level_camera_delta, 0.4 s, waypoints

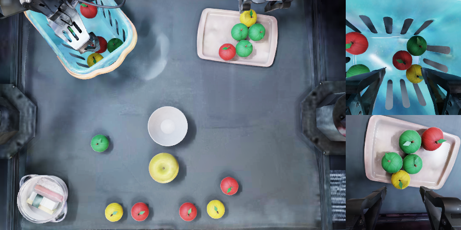R 213 636 319, -10 99 4, -99 -10 -8, 61. L -213 640 241, 25 97 1, 62 -14 -77, 62. Camera 719, 0 100 7, 100 0 0

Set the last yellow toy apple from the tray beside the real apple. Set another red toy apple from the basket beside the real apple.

R499554501502501500501 L507553500500500500501
